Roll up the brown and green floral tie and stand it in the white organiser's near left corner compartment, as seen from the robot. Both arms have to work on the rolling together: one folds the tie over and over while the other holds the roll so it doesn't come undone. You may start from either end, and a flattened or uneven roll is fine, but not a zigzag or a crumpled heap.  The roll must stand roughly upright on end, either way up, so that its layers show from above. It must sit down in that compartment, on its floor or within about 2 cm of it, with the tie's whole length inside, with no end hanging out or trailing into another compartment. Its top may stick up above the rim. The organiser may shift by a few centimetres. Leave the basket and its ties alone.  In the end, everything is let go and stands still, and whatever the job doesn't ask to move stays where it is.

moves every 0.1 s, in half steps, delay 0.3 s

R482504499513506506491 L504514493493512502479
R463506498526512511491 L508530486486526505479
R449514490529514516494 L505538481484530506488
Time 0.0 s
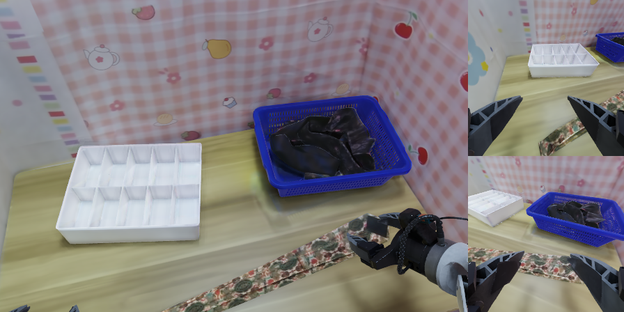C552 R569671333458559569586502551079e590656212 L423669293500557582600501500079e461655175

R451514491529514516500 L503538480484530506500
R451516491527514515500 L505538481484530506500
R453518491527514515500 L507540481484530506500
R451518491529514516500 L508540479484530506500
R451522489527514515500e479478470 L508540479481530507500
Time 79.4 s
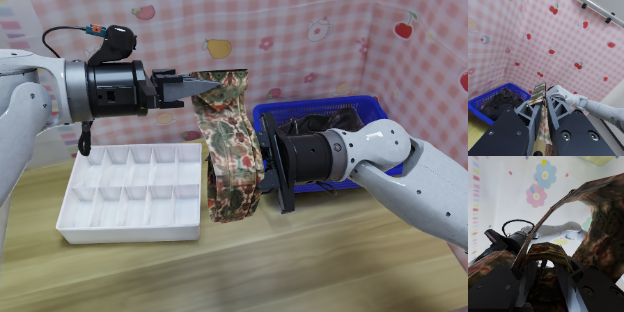C552 R495602318405483473520534408026e614626283 L497590345595517526531455416004e416599254

R502500494 L484570523
L485572519496498499500
L487572509
L490574499496500499500
L489574495
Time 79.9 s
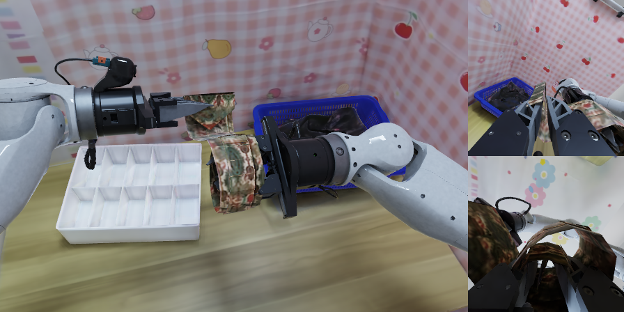C552 R495602317405483474520534408026e615626282 L493607351595517527532452418004e418603256

L491574487
L493572480e495542480
L494568476e496540478
L493546488
R502494501 L490546491
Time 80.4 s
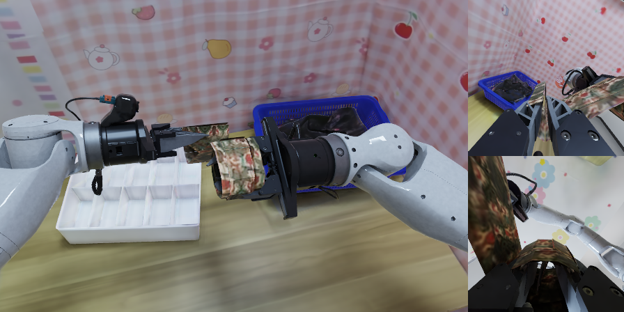C552 R496602316405483474520533408025e615626282 L491624349595516526531451418004e418610254

R502494501 L492542490
R502496501 L491548487
R500494500 L489546489497498505500
L492538492
L495528495
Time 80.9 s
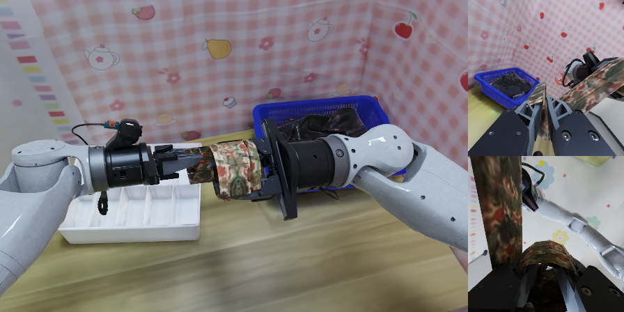C552 R496603316405483473520533408024e615626282 L491632346595515526530451418004e417615251

R498506499 L499518496
R498506499 L497518495
L497518495
L497520495
L497520495
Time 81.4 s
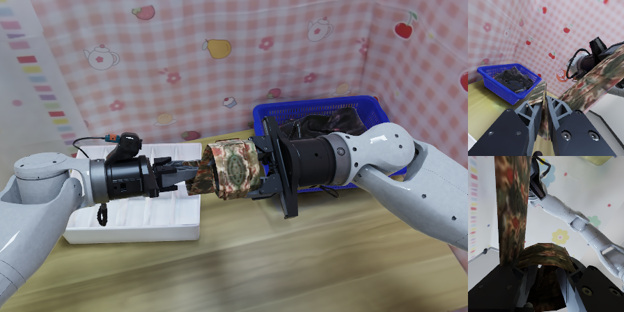C552 R496602316405483473520534408025e615626282 L490637344595516526531451418004e417616250

L497518495
L497516497
L494514498
L496512499
L496512499
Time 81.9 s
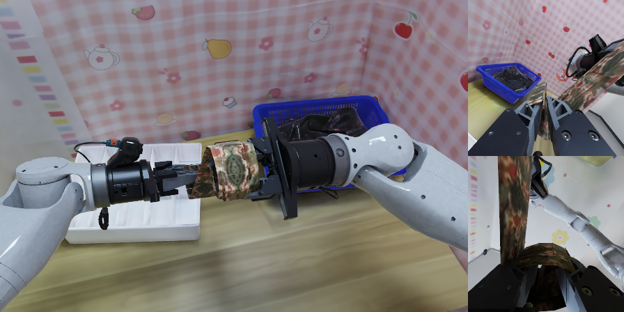C552 R496602316405483473520534408025e615626282 L490639344595516526530451418004e417617249

L496512499
L496508501
L498506501
L498504501
hold
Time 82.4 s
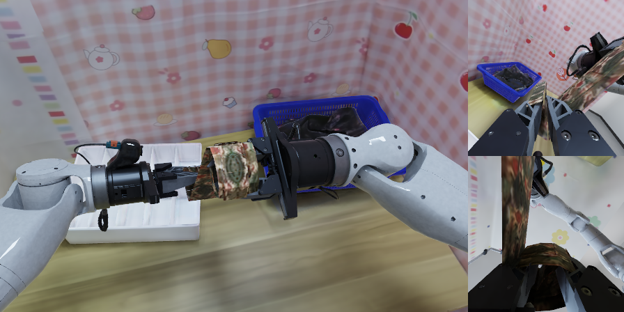C552 R496602316405483473520534408024e615626282 L490640343595516526531451418004e417617249

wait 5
R500498500500500500510 L498502499500500500540
R500498500500500500510 L496502499500500500540
R500504500500500500508 L485488496501500498534
R500506500498500499506 L471484492501500498514
R500506500 L450488485504502499500
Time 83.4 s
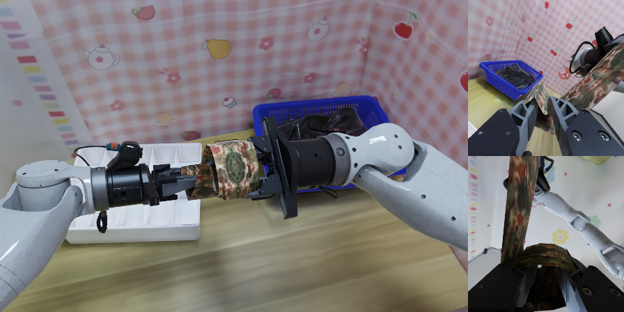C552 R496601316405483473520534408028e615626282 L489642343595518527532451419035e416617248

R500506500 L440492478507502498500
L454492486
L475516477514504502500
L488536461528508505500
L492530469518504503500
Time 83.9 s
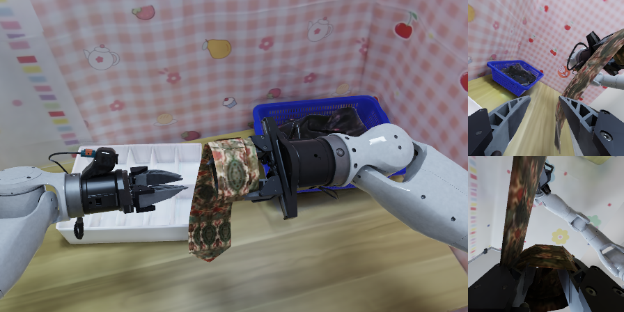C552 R496602316405482473520533408029e615626282 L477642340594518528533452419049e413616244

L500530469518504503500
L505540464528508505500
L503532472520506503500e499524479
L505528472518506503500e501524480
L505524474522504502500
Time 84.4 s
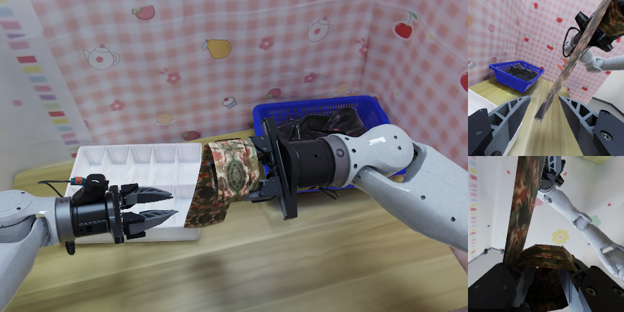C552 R496602316405483473520533408029e615626282 L474654331594519527531474409049e412619238

L506530471520504501500
L507512483512504501500
L506508487510504501500
L503508488512504501500
L504512486510502501500
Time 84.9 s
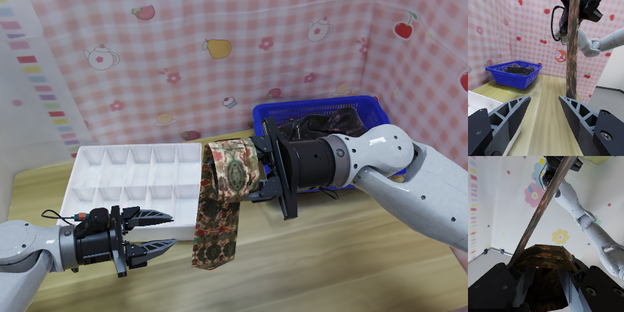C552 R496602316405483473520533408029e615626282 L475662326595518527530487405049e411623234

L505508491508502500500
L505504491506502500500
L504500493506502500500
L503500495506502500500
L505500495506502500500
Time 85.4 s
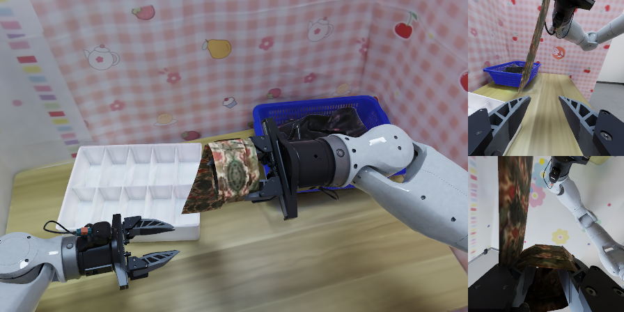C552 R496602316405483473520533408029e615626282 L475666323594518527529495404049e411624232

L505500495506502500500
L504500493506504500500
L503496497
L504494499
L506490500
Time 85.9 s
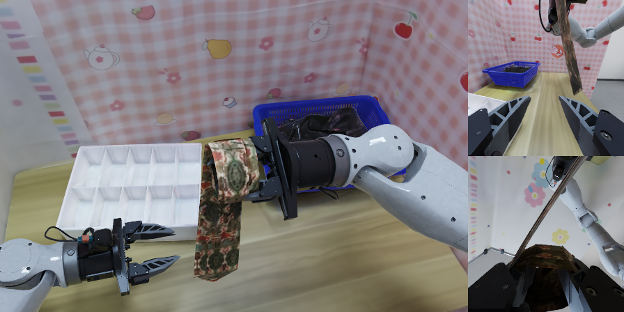C552 R496602316405483473520533408029e615626282 L475668322595518527528500404049e411625231

L506490500
L506490500
L506490502
L506492502
L504494501
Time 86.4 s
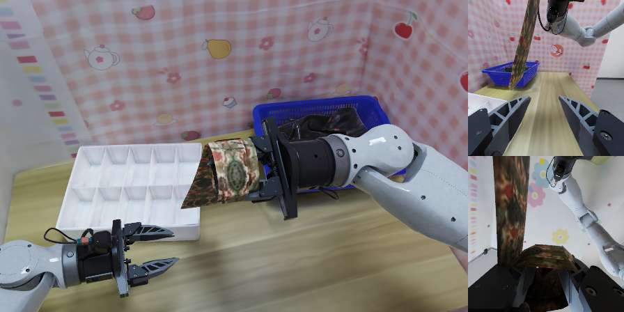C552 R496602316405483473520533408029e615626282 L474668322595518527527500404049e411625231

L499496502
hold
hold
hold
hold
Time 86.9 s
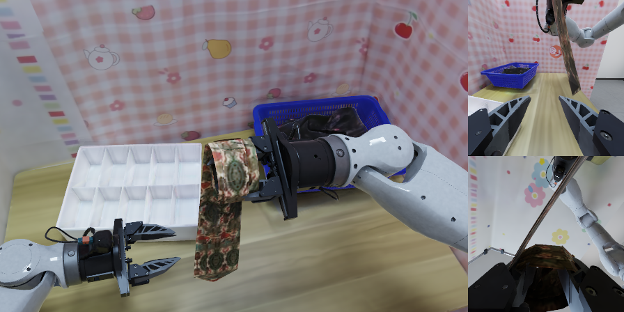C552 R496602316405483473520533408029e615626282 L475667322595517526527500404049e411625231

hold
hold
hold
hold
hold
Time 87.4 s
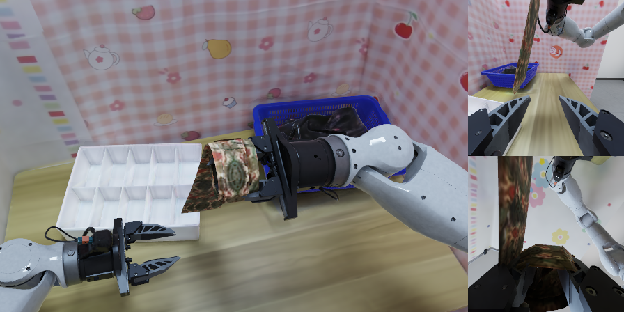C552 R496602316405483473520533408029e615626282 L475667322595517526527500404049e412625232

hold
hold
hold
hold
hold
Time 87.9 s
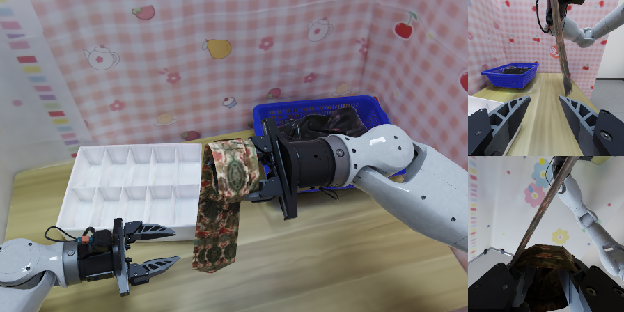C552 R496602316405483473520533408029e615626282 L475667322595517526527500404049e412625232

hold
hold
hold
hold
hold
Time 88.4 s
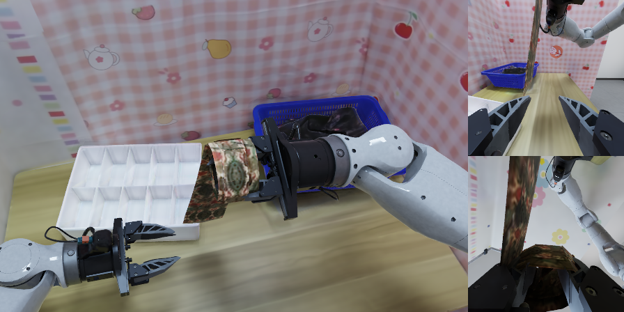C552 R496602316405483473520533408029e615626282 L475667322595517526527500404049e412625232

hold
hold
hold
hold
hold
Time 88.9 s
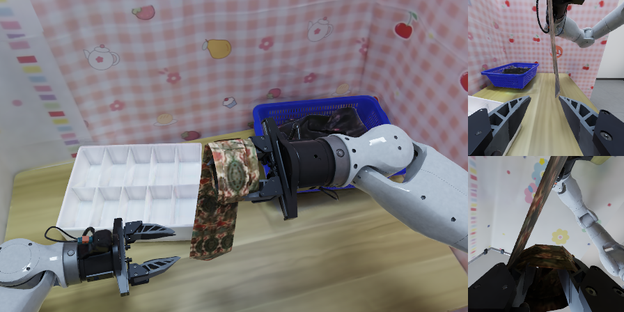C552 R496602316405483473520533408029e615626282 L475667322595517526527500404049e412625232

hold
hold
hold
hold
hold
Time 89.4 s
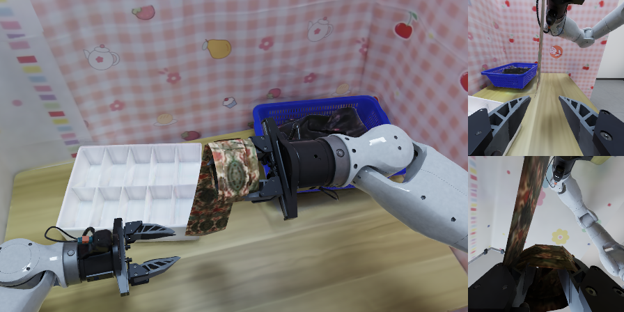C552 R496602316405483473520533408029e615626282 L475667322595517526527500404049e412625232

hold
hold
hold
hold
hold
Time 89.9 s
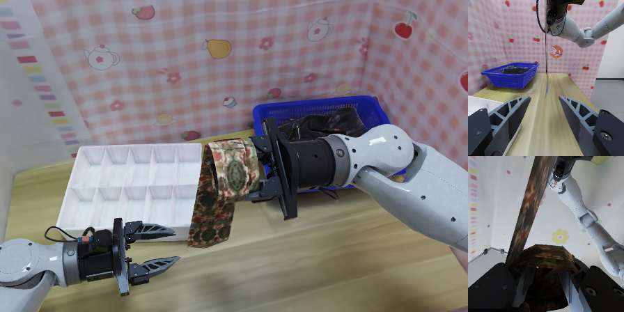C552 R496602316405483473520533408029e615626282 L475667322595517526527500404049e412625232

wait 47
L522500504500500500494
L541500509500500500494
L552500508499500498488
L542502507498500499490
L532504504500502500494
L520502501
L516502502
L516502502
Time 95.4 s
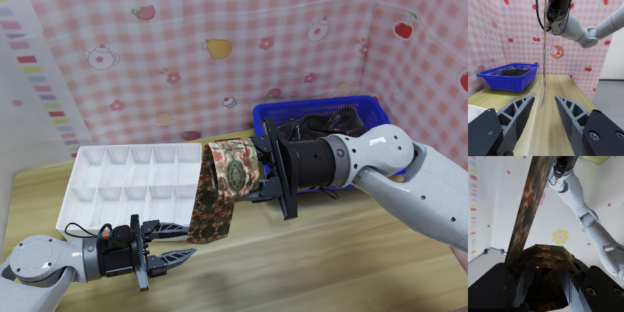C552 R496602316405483473520533408029e615626282 L485667324595517526527500404035e413627234

L518502503
L514502502
L512502501
L512502501
L512502501
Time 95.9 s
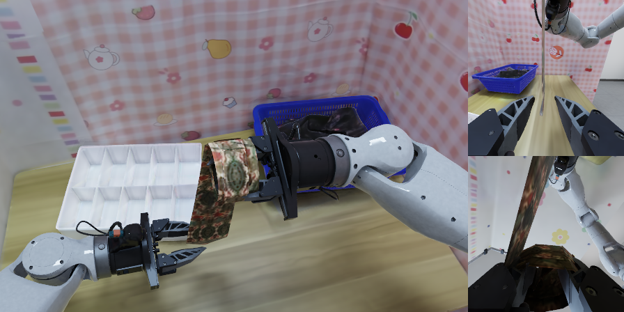C552 R496602316405483473520533408029e615626282 L488667325595517526527500404035e414627235

L512500501
L508500500
hold
hold
hold
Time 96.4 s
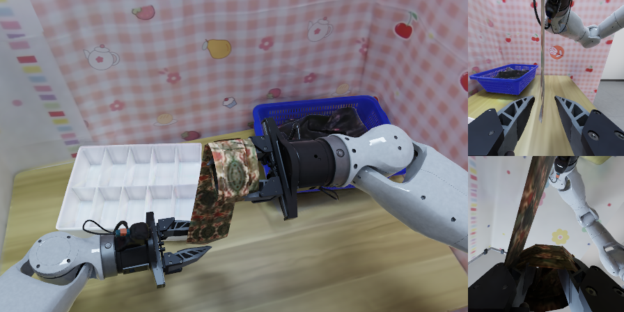C552 R496602316405483473520533408030e615626282 L490667325595517526527500404035e414628235

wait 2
L500500500500500500494
L500500500500500500494
L500500500500500500488
L500500500500500500488
L500500500500500500488
L500500500500500500489
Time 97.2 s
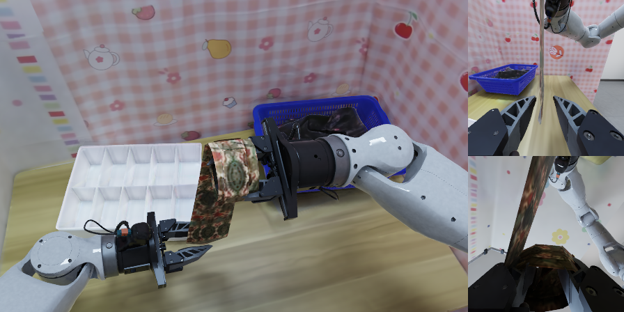C552 R496602316405483473520533408030e615626282 L491668325595517526527500404026e414628235

L500500500500500500491
L500500500500500500493
L500500500500500500495
hold
hold
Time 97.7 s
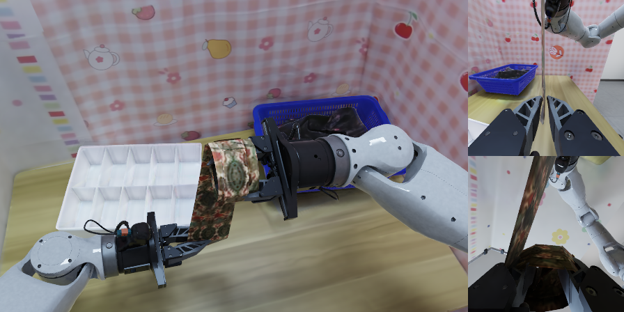C552 R496602316405483473520533408030e615626282 L491668325595517526527500404004e414628235

hold
L499500502500500500504
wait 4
R497526510 L513492475
R495552519 L526482449
R494546515 L521486454
R494540513 L522478456498500499500
R494544513 L528470451
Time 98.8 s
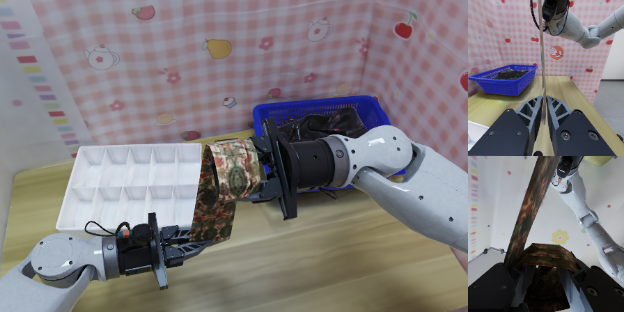C552 R495608318405483474520534408033e614627282 L493665320595517527527501404004e412626232

R493536511 L523474459
R494532507 L521466466496502499500
R496534507 L524452465492500498500
R495528505 L518460472
R495524505 L516456477496500499500e494494478
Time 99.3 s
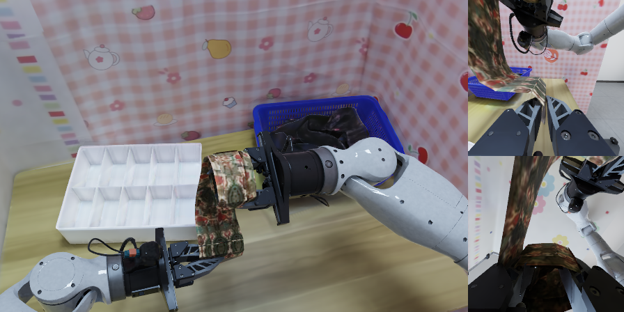C552 R495615321405483474519534408033e611630283 L498660312595517527528498404004e408623224

R495524503 L518444478492498498500e492490477
R496520501 L517452482
R496516501 L515454483494500498500
R496518499 L519442484490498497500
R497516497 L516450488
